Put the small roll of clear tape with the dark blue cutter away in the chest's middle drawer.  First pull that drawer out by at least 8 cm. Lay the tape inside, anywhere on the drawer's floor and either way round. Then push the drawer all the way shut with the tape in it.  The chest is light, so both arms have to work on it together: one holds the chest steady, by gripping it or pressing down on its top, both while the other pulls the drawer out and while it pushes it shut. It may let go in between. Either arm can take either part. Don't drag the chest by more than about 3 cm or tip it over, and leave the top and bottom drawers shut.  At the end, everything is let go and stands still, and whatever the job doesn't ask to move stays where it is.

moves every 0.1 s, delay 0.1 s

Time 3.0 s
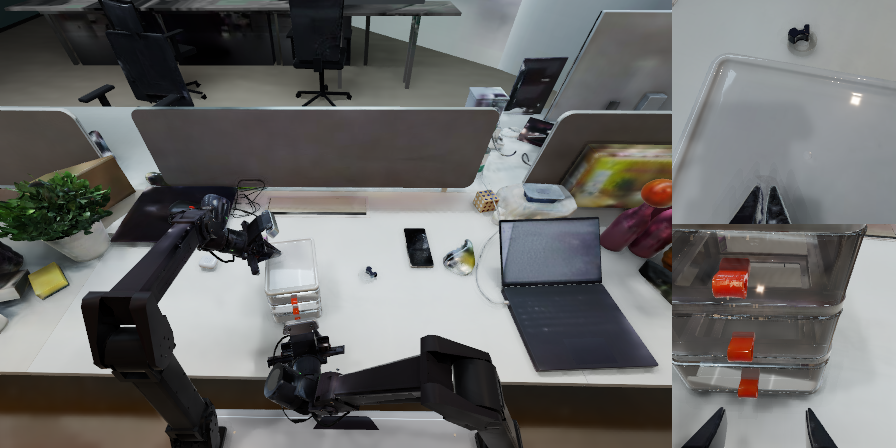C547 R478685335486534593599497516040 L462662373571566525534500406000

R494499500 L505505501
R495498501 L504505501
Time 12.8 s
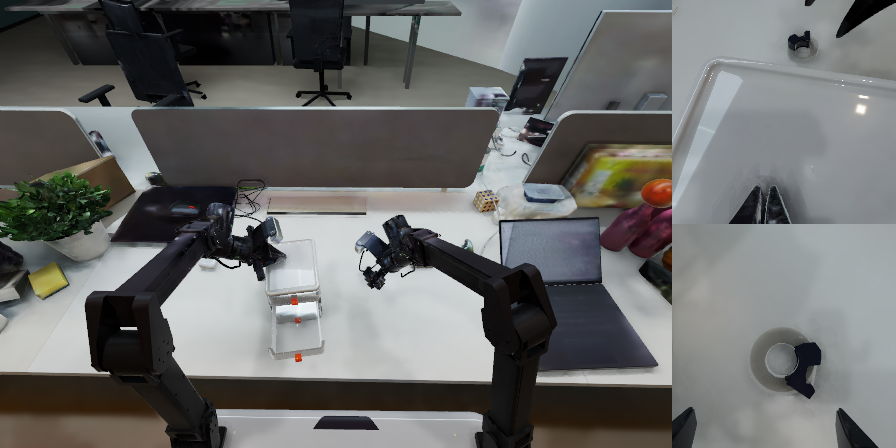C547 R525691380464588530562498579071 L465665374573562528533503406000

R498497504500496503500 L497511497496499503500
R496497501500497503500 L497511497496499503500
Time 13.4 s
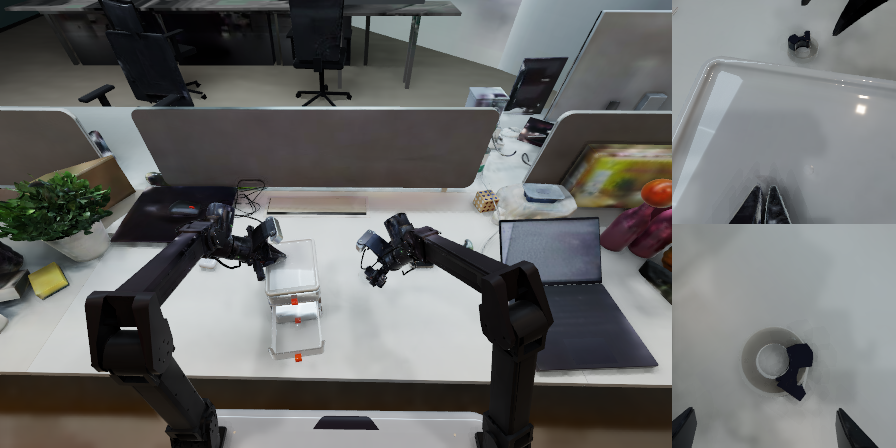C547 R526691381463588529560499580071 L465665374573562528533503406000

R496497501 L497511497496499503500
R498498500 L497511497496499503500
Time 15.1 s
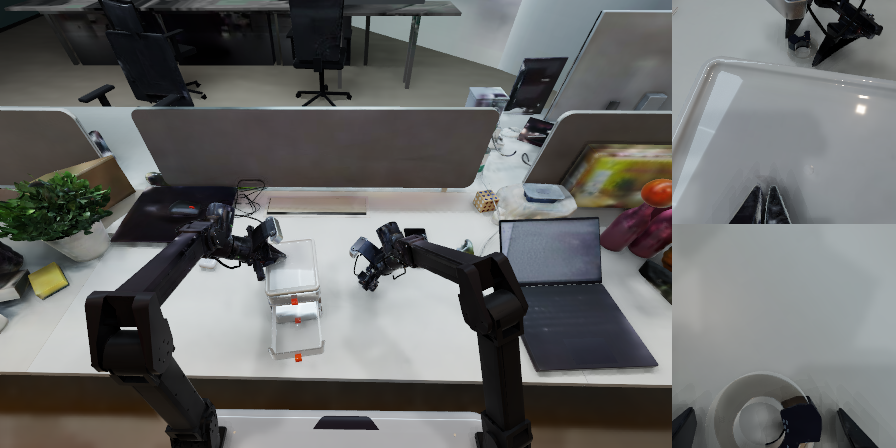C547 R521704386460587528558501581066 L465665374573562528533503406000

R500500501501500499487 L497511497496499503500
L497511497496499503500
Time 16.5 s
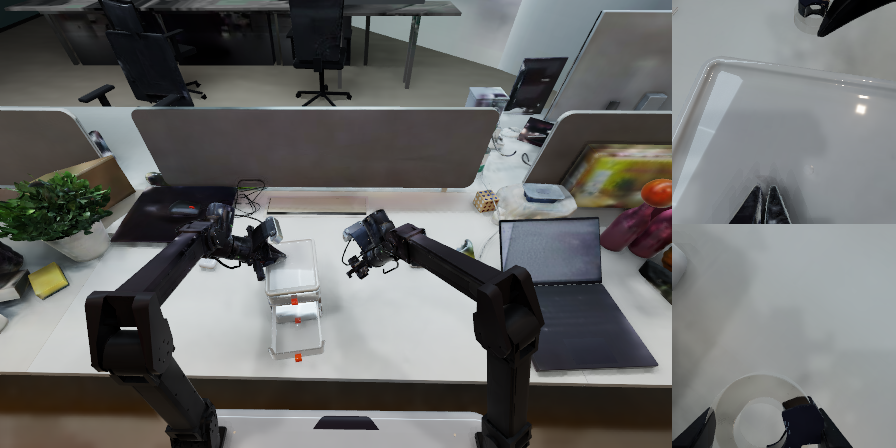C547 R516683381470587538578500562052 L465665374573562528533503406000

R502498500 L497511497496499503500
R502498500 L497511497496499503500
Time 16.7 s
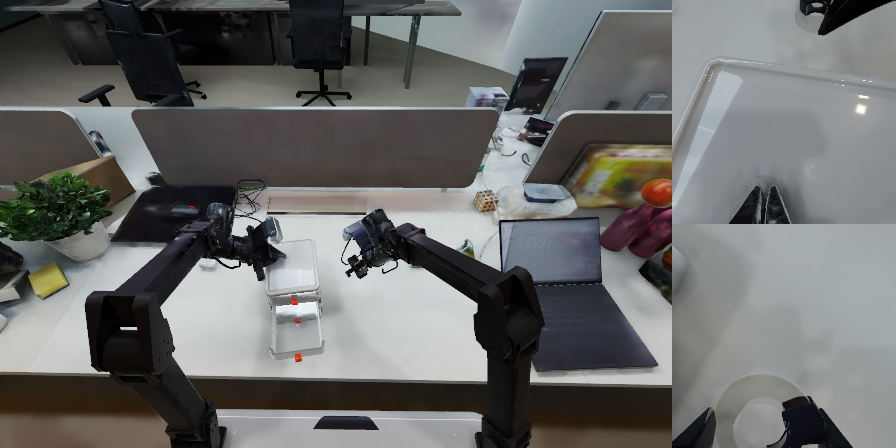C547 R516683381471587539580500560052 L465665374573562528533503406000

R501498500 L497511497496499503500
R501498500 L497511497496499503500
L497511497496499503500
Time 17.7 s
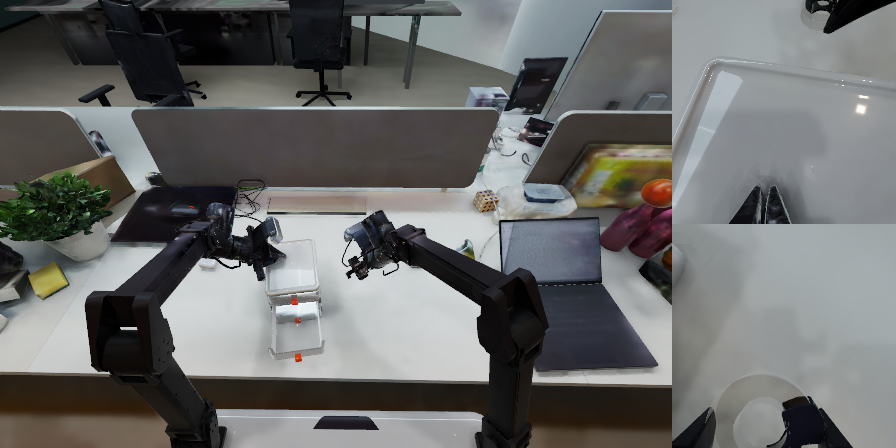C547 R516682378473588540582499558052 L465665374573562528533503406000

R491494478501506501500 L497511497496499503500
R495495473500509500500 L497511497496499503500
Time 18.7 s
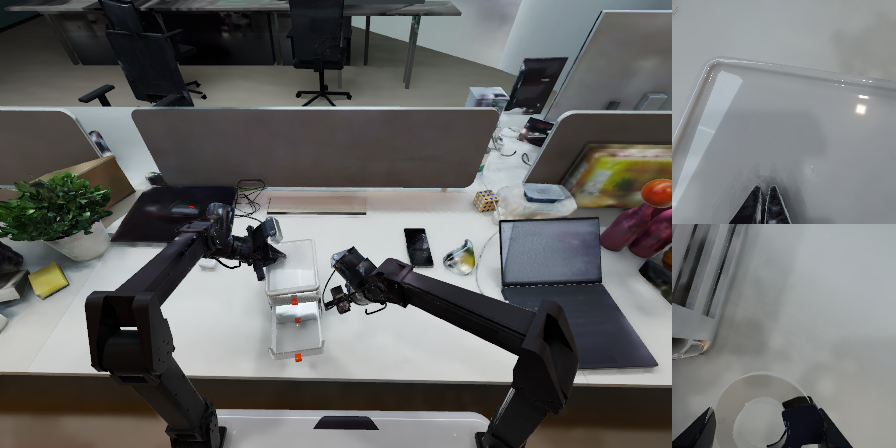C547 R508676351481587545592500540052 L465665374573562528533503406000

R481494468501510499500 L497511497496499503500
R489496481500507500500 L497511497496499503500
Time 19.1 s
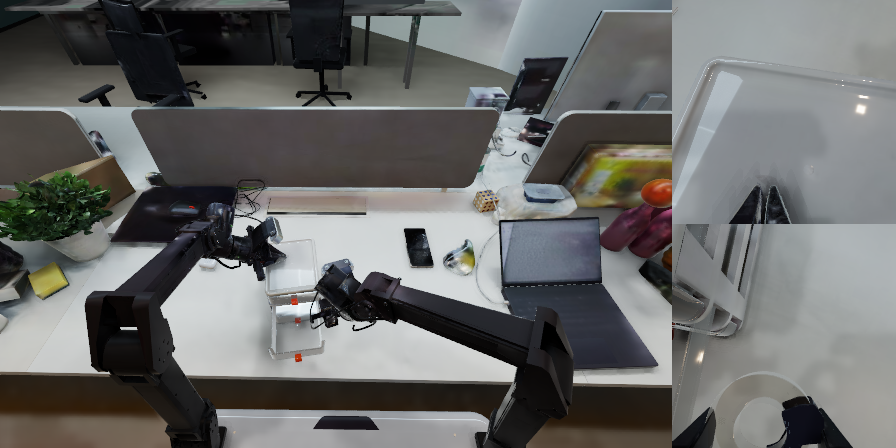C547 R502673342485587547595500532052 L465665374573562528533503406000

R469499479500508499500 L497511497496499503500
R468500484500507499500 L497511497496499503500
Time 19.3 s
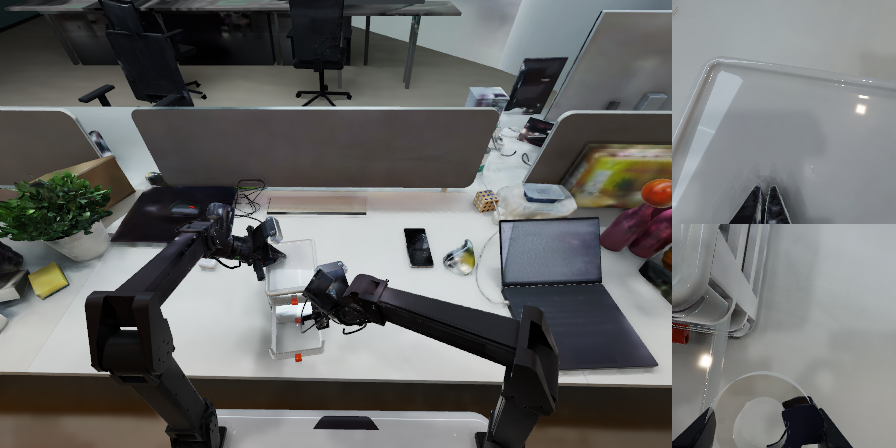C547 R495672338487587547596500527052 L465665374573562528533503406000

R468501492501507498500 L497511497496499503500
R466502495501507498500 L497511497496499503500
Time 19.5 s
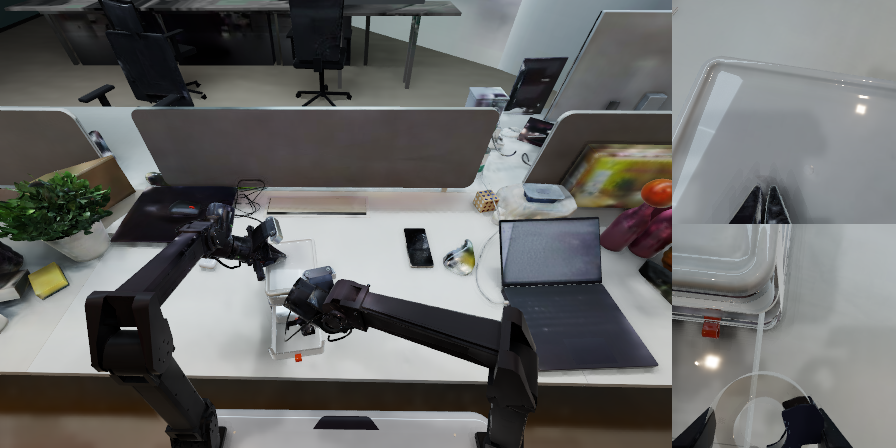C547 R490672336488587547597500524052 L465665374573562528533503406000

R481503496501505498500 L497511497496499503500
R481506496501504498500 L497511497496499503500
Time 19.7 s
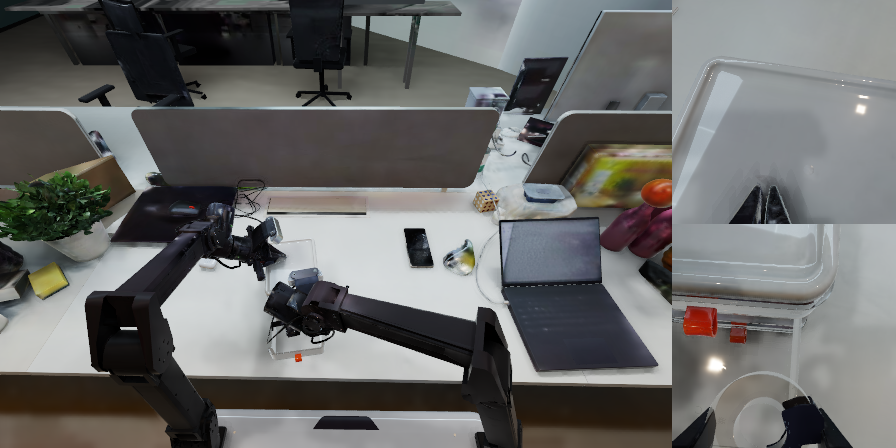C547 R483672335489587548598500521052 L465665374573562528533503406000

R474508498501505498500 L497511497496499503500
R470511496501504498500 L497511497496499503500
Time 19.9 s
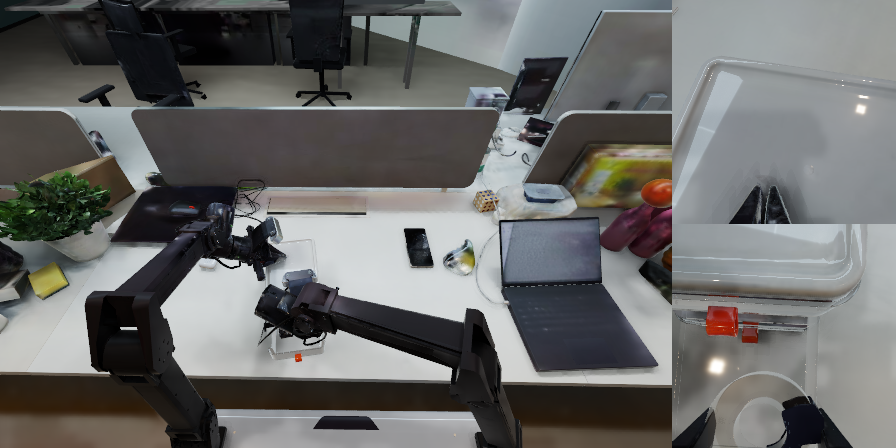C547 R479672334490587548598500519052 L465665374573562528533503406000

R486521496500503497500 L497511497496499503500
R500524500501502497500 L497511497496499503500
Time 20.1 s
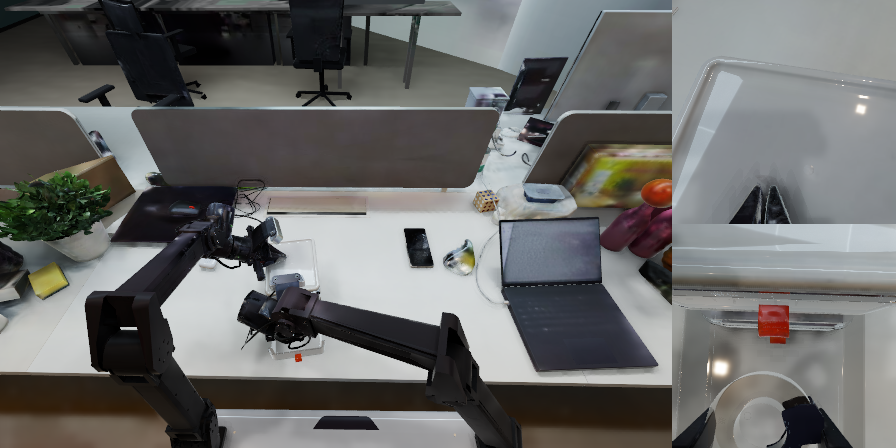C547 R473675333492587548599500517052 L465665374573562528533503406000

R503523504 L497511497496499503500
R501519504 L497511497496499503500
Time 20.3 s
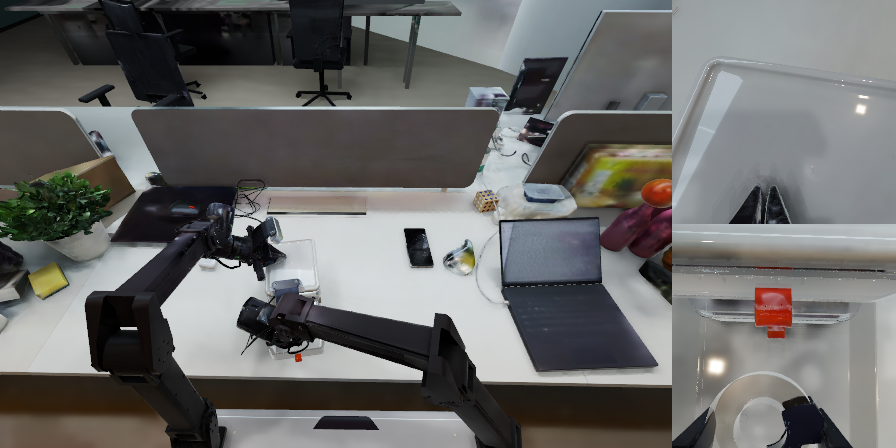C547 R474680332494588547599498516052 L465665374573562528533503406000

R500510504 L497511497496499503500
R500508503 L497511497496499503500
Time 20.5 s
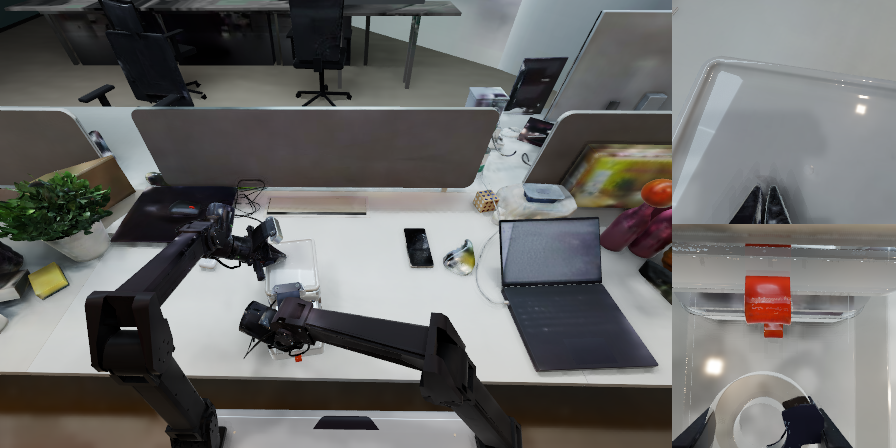C547 R474684333494588547599498516052 L465665374573562528533503406000

R500507504 L497511497496499503500
R501508503 L497511497496499503500
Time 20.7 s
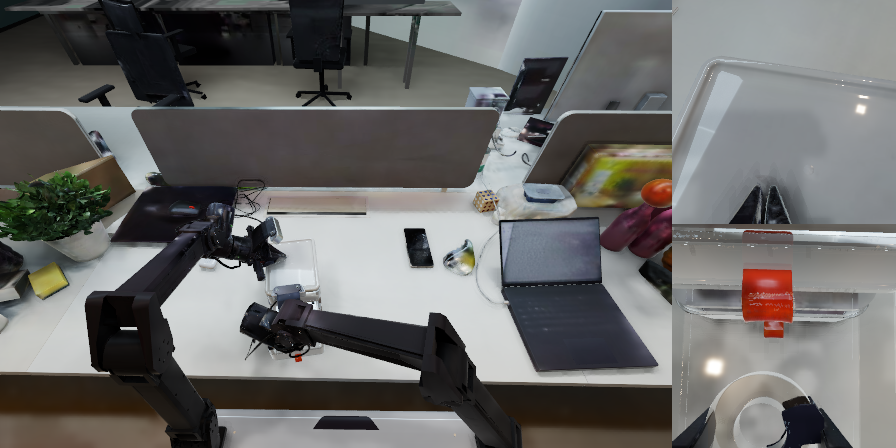C547 R474685333494588548599498516052 L465665374573562528533503406000

R500507503 L497511497496499503500
R500507503 L497511497496499503500
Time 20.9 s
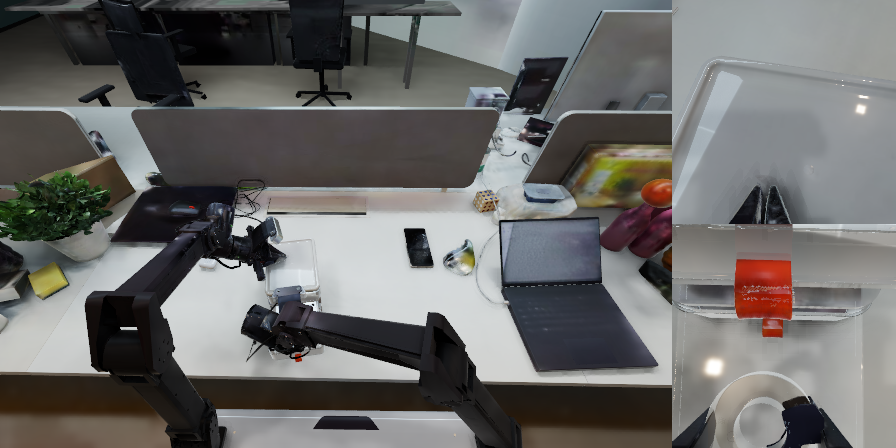C547 R474686333494588548599498516052 L465665374573562528533503406000

R500507503 L497511497496499503500
R501506503 L497511497496499503500
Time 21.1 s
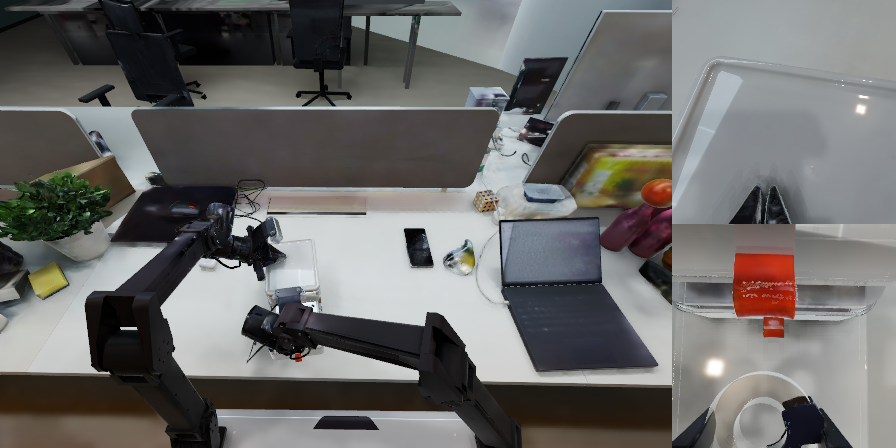C547 R474687333494588548599498516052 L465665374573562528533503406000

R501504503502500500514 L497511497496499503500
R501503503502500500512 L497511497496499503500
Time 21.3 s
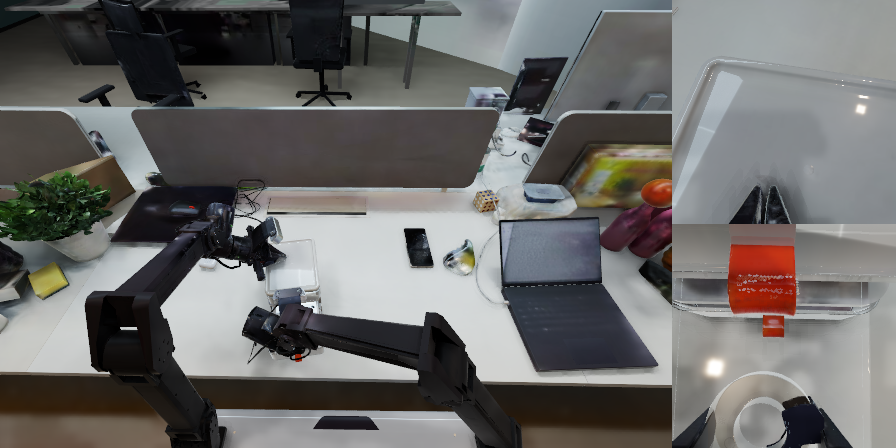C547 R474688333493588548599499516054 L465665374573562528533503406000

R501501503502500499507 L497511497496499503500
R500498503 L497511497496499503500
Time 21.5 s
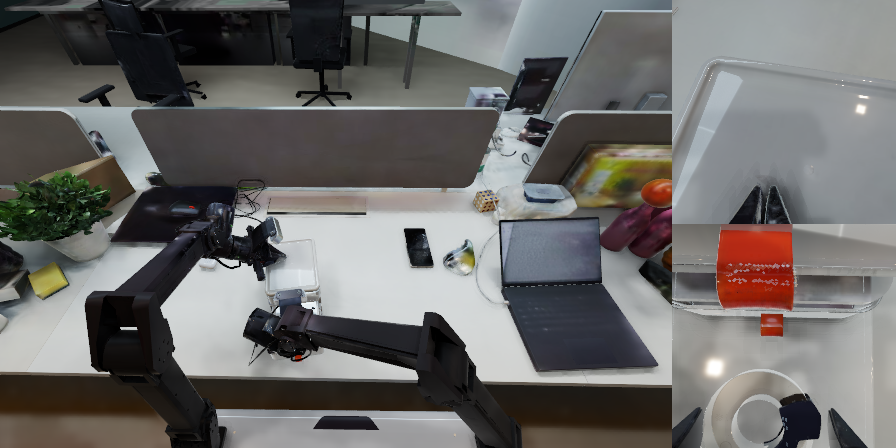C547 R474689333493588548599499516063 L465665374573562528533503406000

R501498503 L497511497496499503500
R501499503 L497511497496499503500
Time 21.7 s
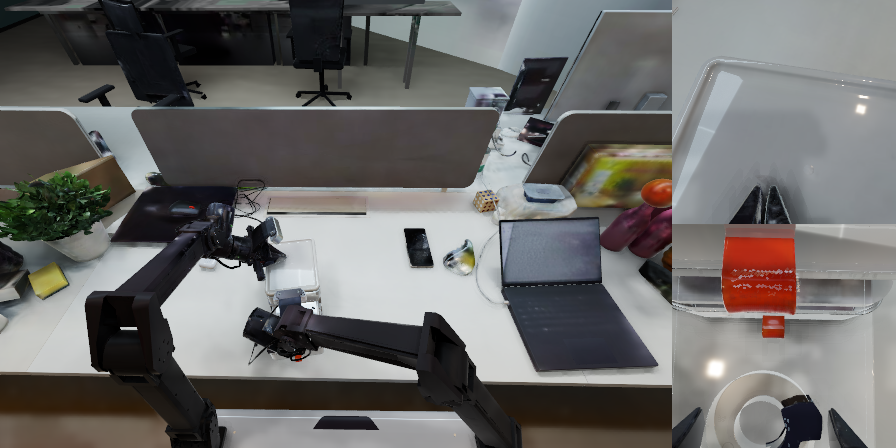C547 R474689333493587548599499516063 L465665374573562528533503406000

R501500502 L497511497496499503500
R501500502 L497511497496499503500
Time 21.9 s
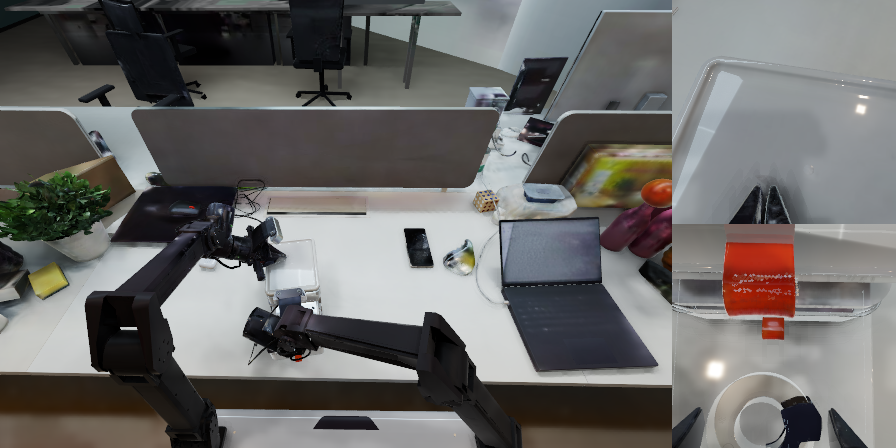C547 R474689333493587549599499516063 L465665374573562528533503406000

L497511497496499503500
L497511497496499503500
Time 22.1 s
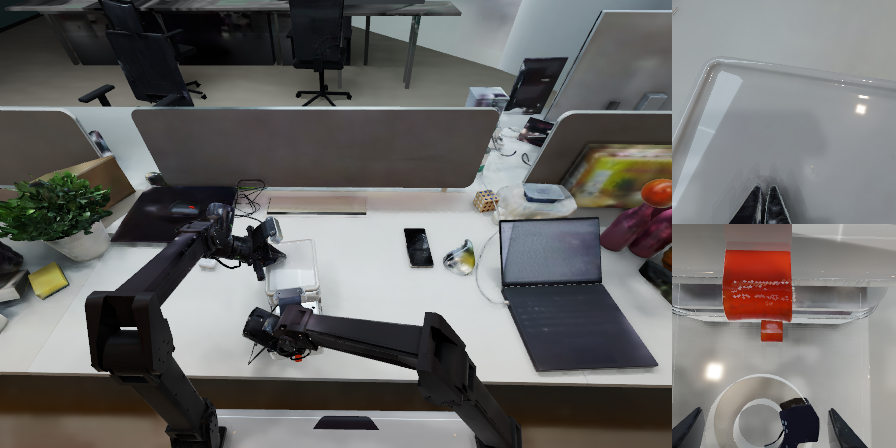C547 R474688333494587549599498516063 L465665374573562528533503406000

L497511497496499503500
L497511497496499503500
L497511497496499503500
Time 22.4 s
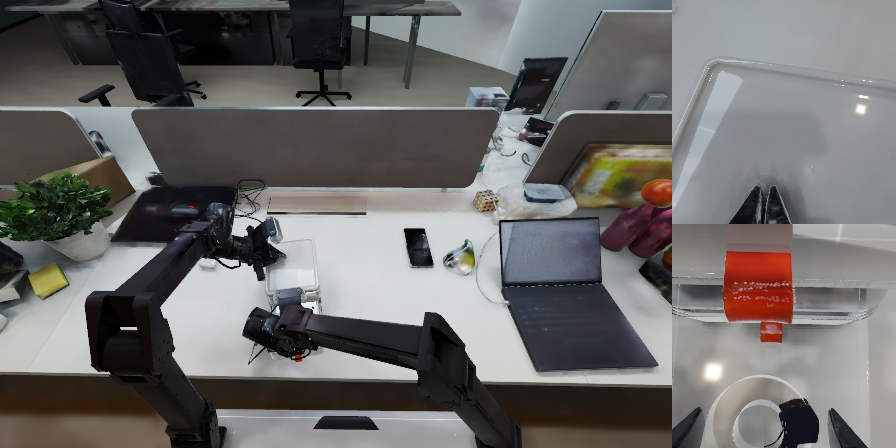C547 R474688333494587549599498516063 L465665374573562528533503406000

L497511497496499503500
L497511497496499503500
R501485496504500501500 L497511497496499503500
R502469491508500502500 L497511497496499503500
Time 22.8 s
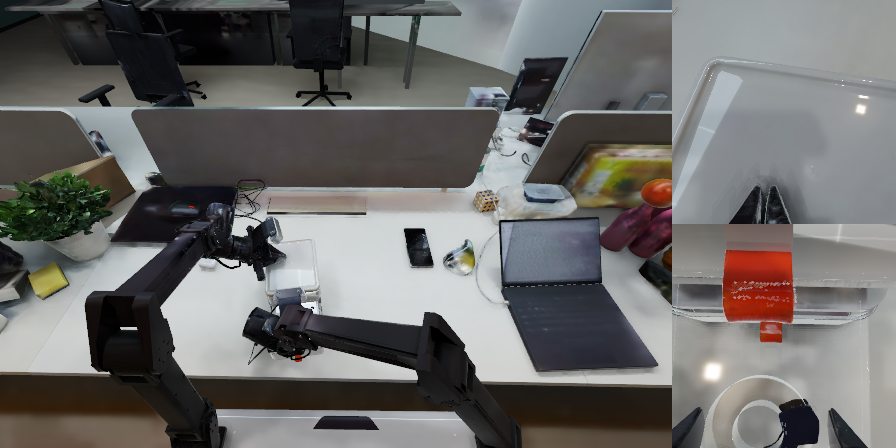C547 R474688334494587550599497516063 L465665374573562528533503406000

R503459478515500503500 L497511497496499503500
R504458470519501504500 L497511497496499503500
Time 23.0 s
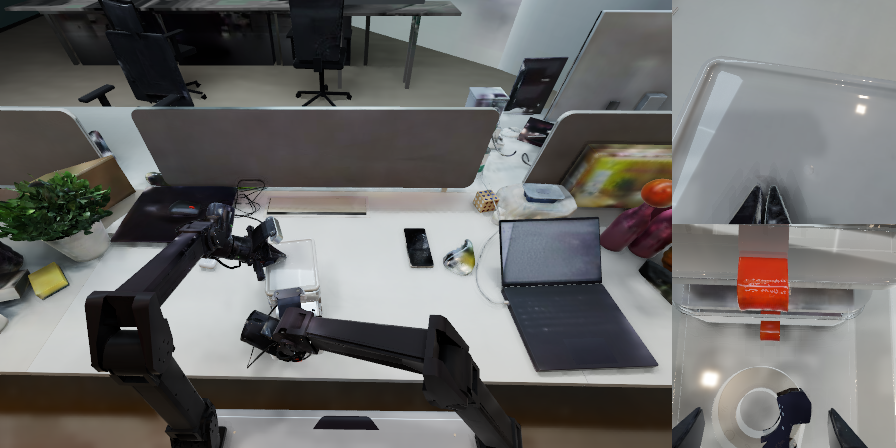C547 R475683332493583555599497516063 L465665374573562528533503406000

R505476464519501504500 L497511497496499503500
R506490464518501504500 L497511497496499503500
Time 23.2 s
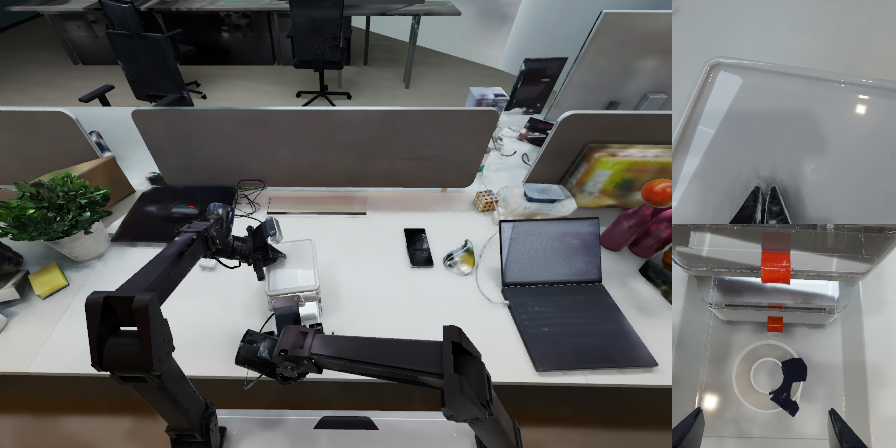C547 R475676325492576565598496517063 L465665374573562528533503406000

R505496472514502504500 L497511497496499503500
R503502475516502506500 L497511497496499503500
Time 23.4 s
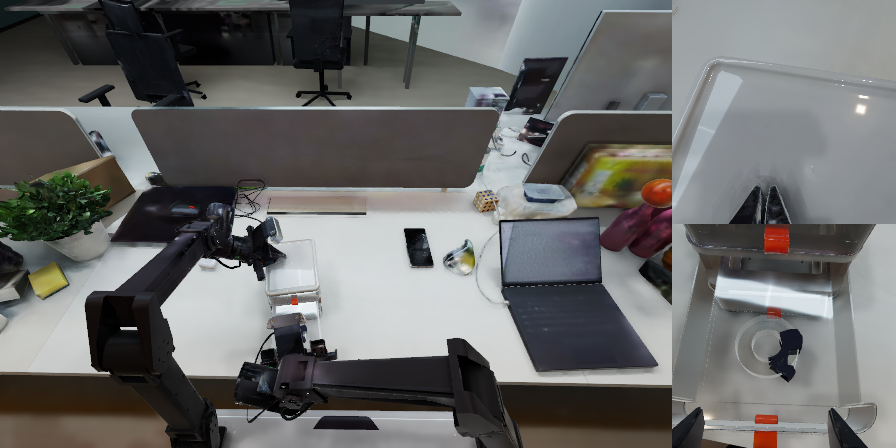C547 R476675318491568572598494518063 L465665374573562528533503406000

R504508476520502507500 L497511497496499503500
R501520488520501506500 L497511497496499503500
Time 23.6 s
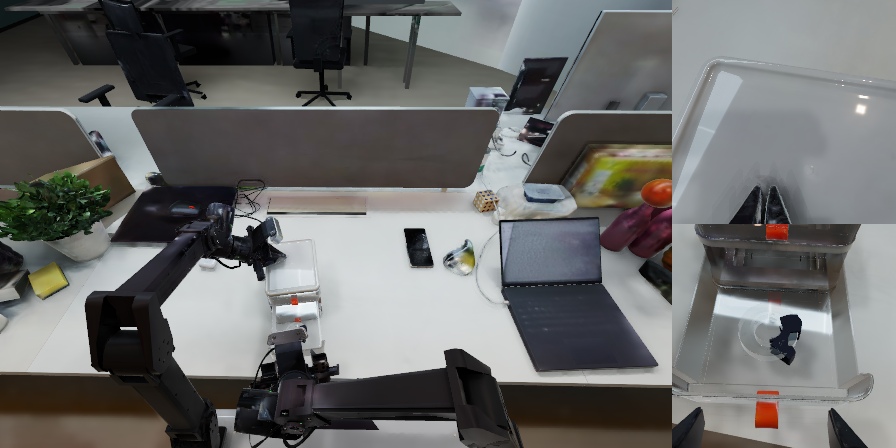C547 R477676314490560579598495517063 L465665374573562528533503406000

R498528503518501506500 L497511497496499503500
R498525512513502505500 L497511497496499503500
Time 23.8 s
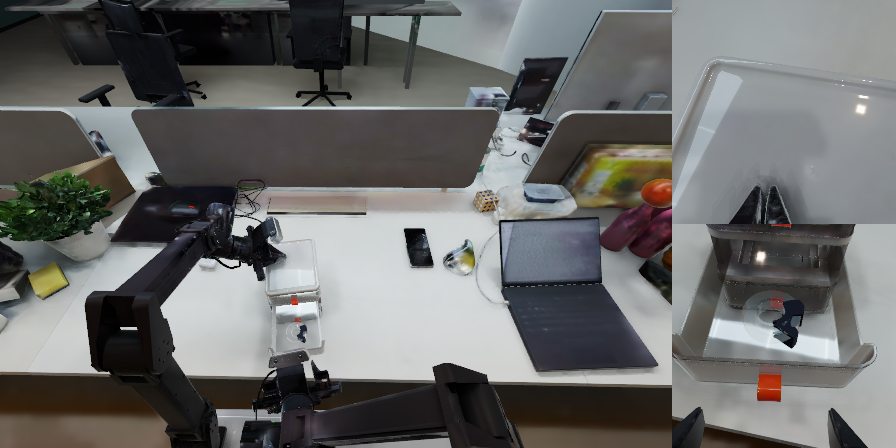C547 R477681311488550586598495517063 L465665374573562528533503406000

R495511520510501504500 L497511497496499503500
R493500527508500504500 L497511497496499503500
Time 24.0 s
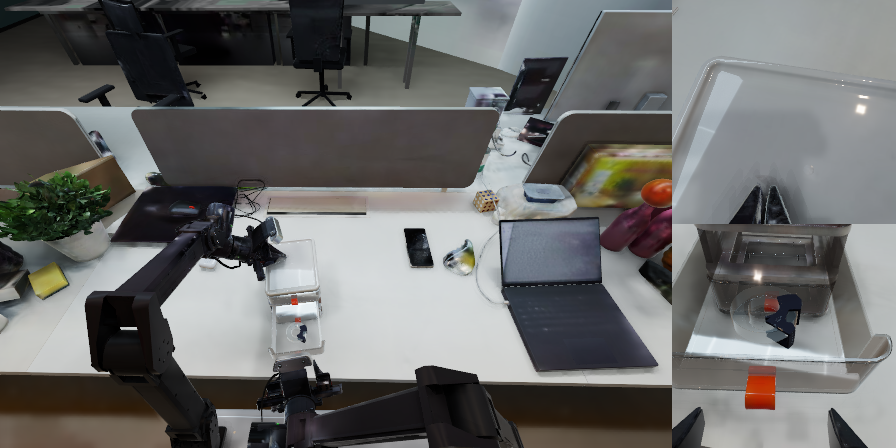C547 R477686314488543589599495515063 L465665374573562528533503406000

R493497536505500502500 L497511497496499503500
R493496538503500501500 L497511497496499503500
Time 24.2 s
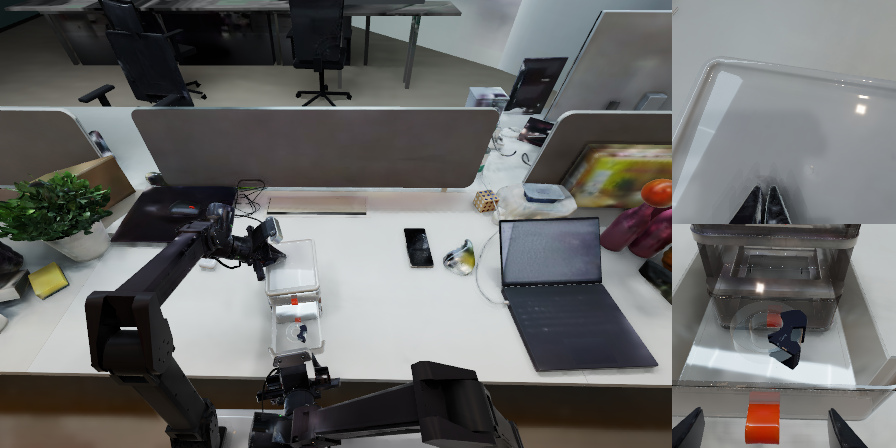C547 R476687319488540591599496515063 L465665374573562528533503406000

R494496530 L497511497496499503500
R493498529 L497511497496499503500
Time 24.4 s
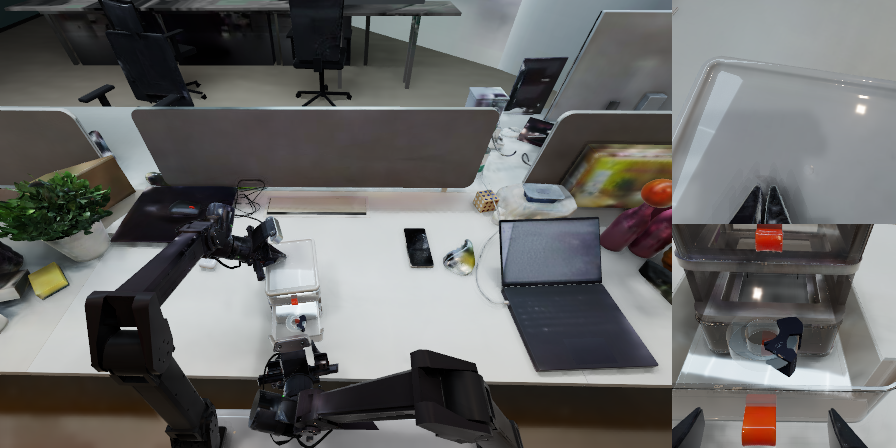C547 R476686327489538592599496514063 L465665374573562528533503406000

R492499529 L497511497496499503500
R492499530 L497511497496499503500
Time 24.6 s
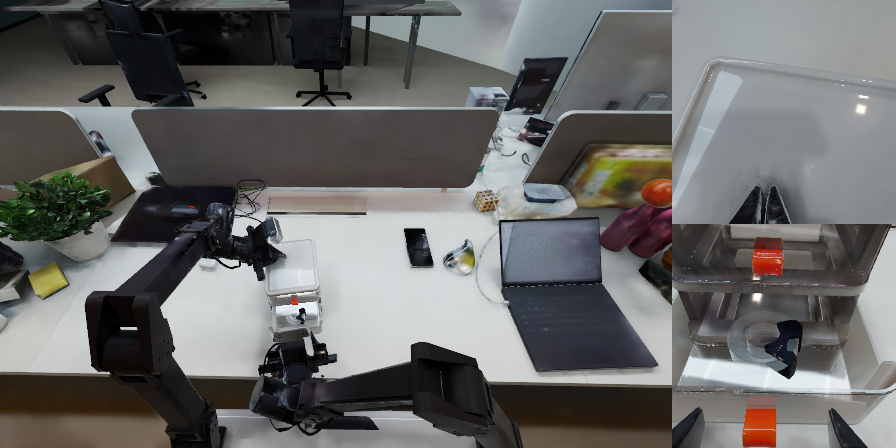C547 R475686332488537592599496514063 L465665374573562528533503406000

R493500527 L497511497496499503500
R493499521 L497511497496499503500
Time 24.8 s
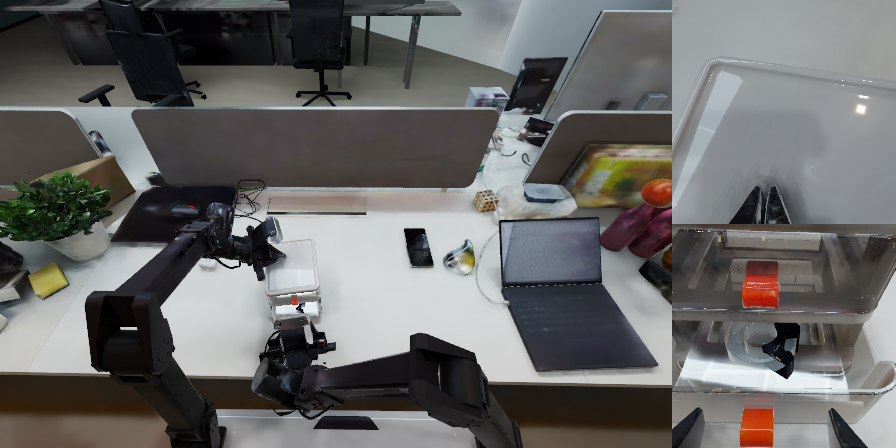C547 R474686338489538592599496514063 L465665374573562528533503406000

R493500516 L497511497496499503500
R494500512 L497511497496499503500
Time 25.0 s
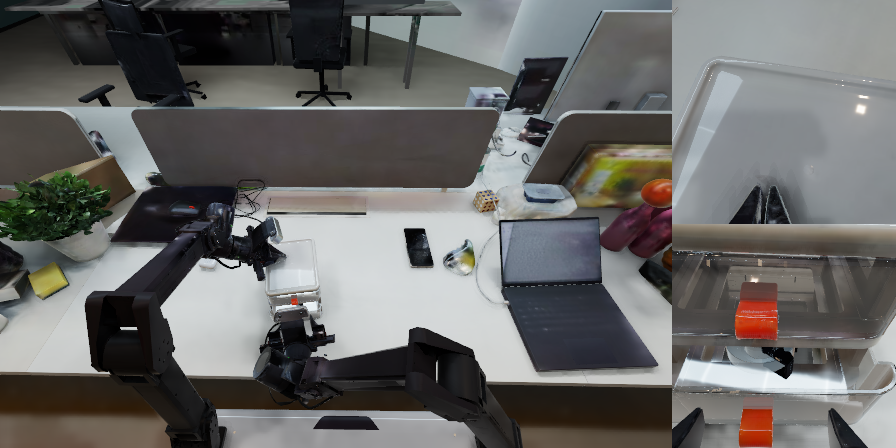C547 R474686342489538592599495514063 L465665374573562528533503406000

R494500510 L497511497496499503500
R495500506 L497511497496499503500
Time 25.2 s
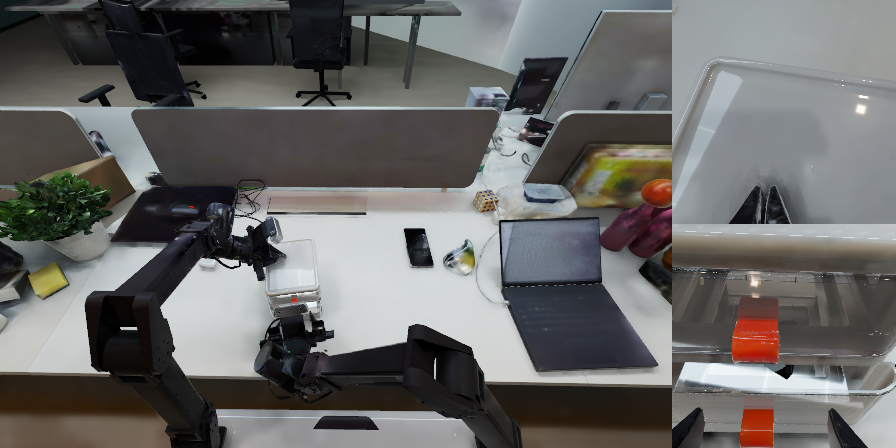C547 R474686344489538592599495514063 L465665374573562528533503406000

R495500505 L497511497496499503500
R495499506 L497511497496499503500
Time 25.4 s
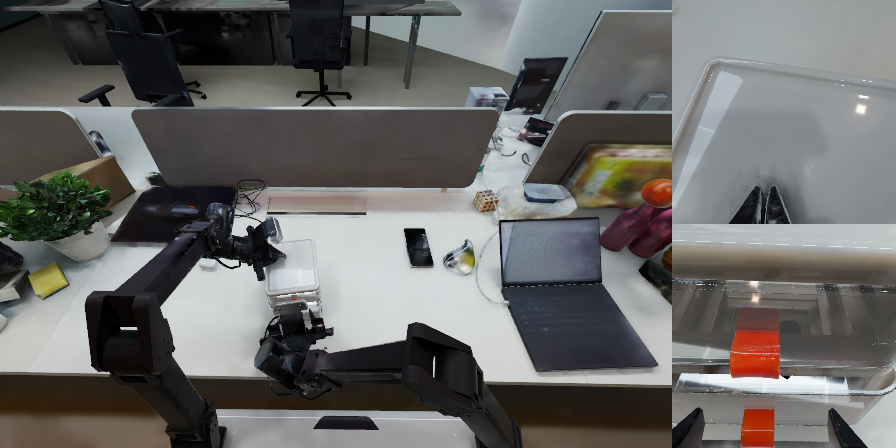C547 R473686345489538592599495514063 L465665374573562528533503406000

R495499507 L497511497496499503500
R496499508 L497511497496499503500
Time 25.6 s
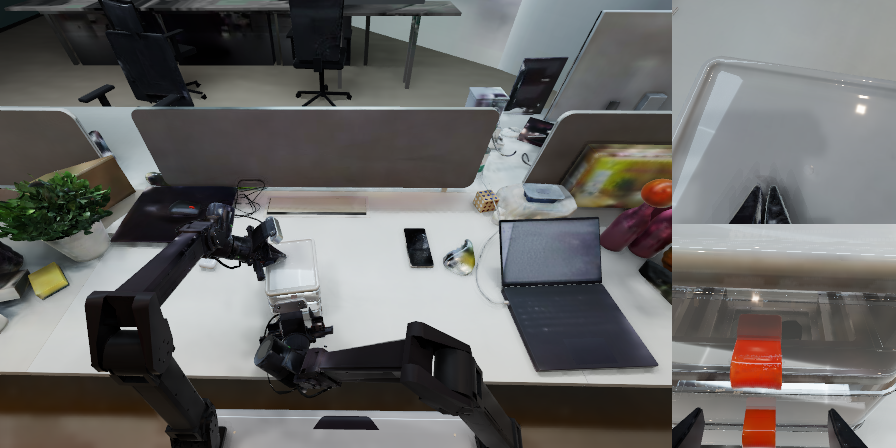C547 R473686347489538592599495514063 L465665374573562528533503406000

R496500506 L497511497496499503500
R496500503 L497511497496499503500
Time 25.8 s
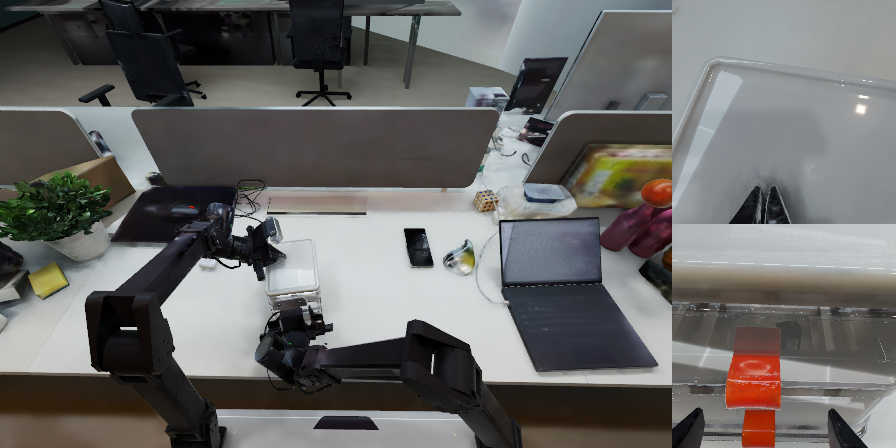C547 R473686348489538592599495514063 L465665374573562528533503406000

R495499501 L497511497496499503500
R496499501499499503500 L497511497496499503500
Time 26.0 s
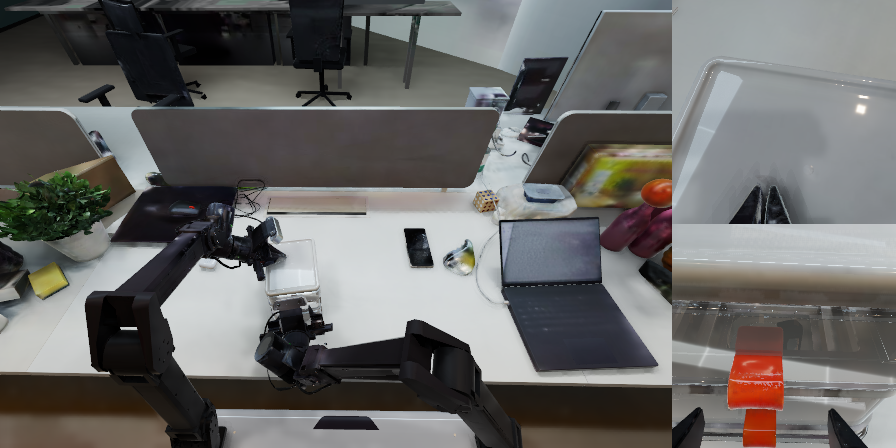C547 R473686348489538592599494515063 L465665374573562528533503406000

R496499501499499503500 L497511497496499503500
R496499501499499503500 L497511497496499503500
R496499501 L497511497496499503500
R496499501 L497511497496499503500
R498499502 L497511497496499503500
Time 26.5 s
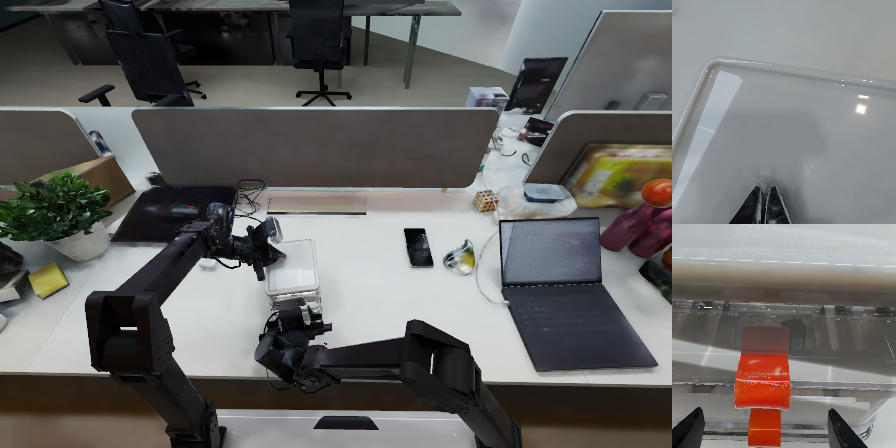C547 R472686348487538591599496515063 L465665374573562528533503406000

L497511497496499503500
L497511497496499503500
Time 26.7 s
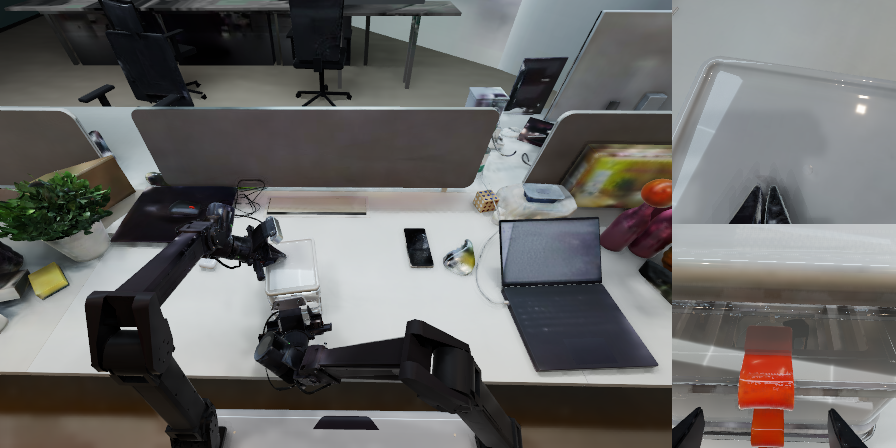C547 R472686348487538591599496516063 L465665374573562528533503406000

R501499490501500501500 L497500497496499503500
R503499479502500501500 L497490497496499503500
R506495471 L495481497498500502540
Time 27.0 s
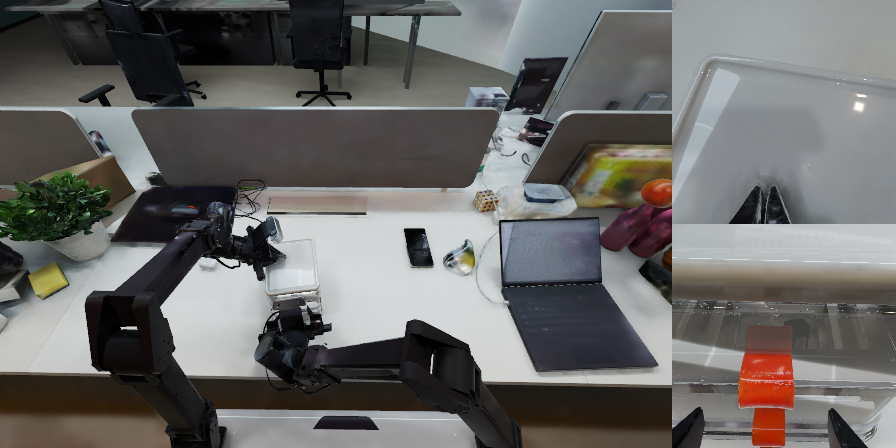C547 R472686347487538591599497516063 L464665373572565526534501406000

R506490470503501500500 L495474500501501499540
R508489477504502499500 L497471502503501497540
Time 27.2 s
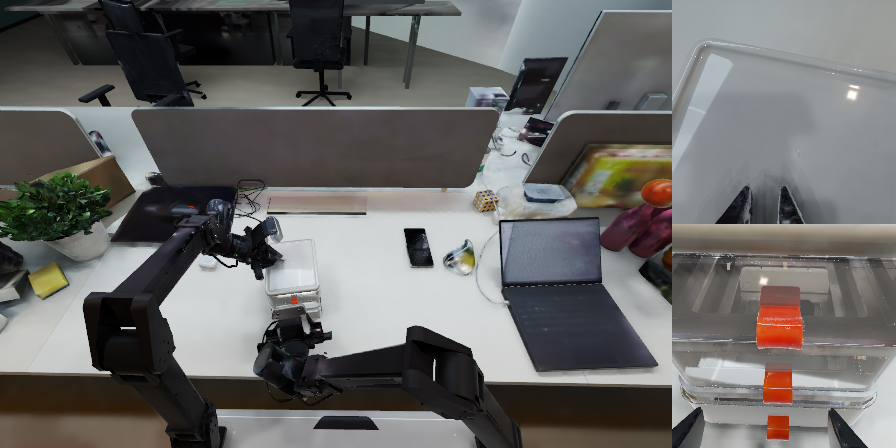C547 R471686341485538591599498517063 L463664371569568524535498406020

R510492482503502498500 L499474502504501496520
R509495487502502498500 L501479502504502496506
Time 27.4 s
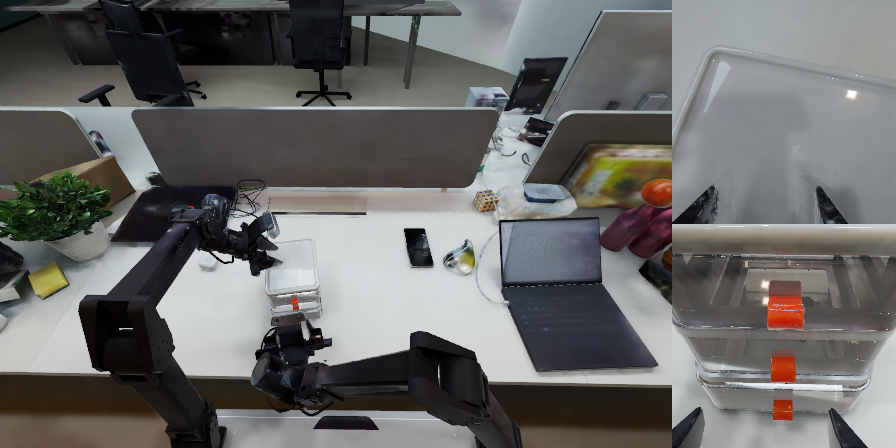C547 R472684338485536592599499517063 L461661371569569524535497406046

R508486489502502498500 L499474503505502496500
R508479489502502498500 L497468502505502496500
